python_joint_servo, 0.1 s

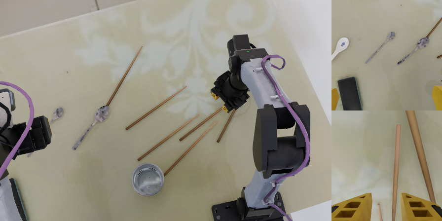R joints -6 110 74 -60 -12 57, 318 -229 38, -8 22 -97, -90 -44 -2, 27. L joints 13 78 97 -83 5 11, 275 277 298, 44 1 -90, 2 -100 0, 93. Camera 51 -4 1060, 26 -5 -96, -20 -98 0
right.servo_j([-0.112, 1.917, 1.285, -1.050, -0.213, 0.987])
right.gripper.move(0.027)
left.servo_j([0.219, 1.357, 1.687, -1.454, 0.087, 0.183])
left.gripper.move(0.093)

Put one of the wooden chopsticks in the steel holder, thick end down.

right.servo_j([-0.115, 1.917, 1.280, -1.073, -0.215, 0.985])
right.gripper.move(0.026)
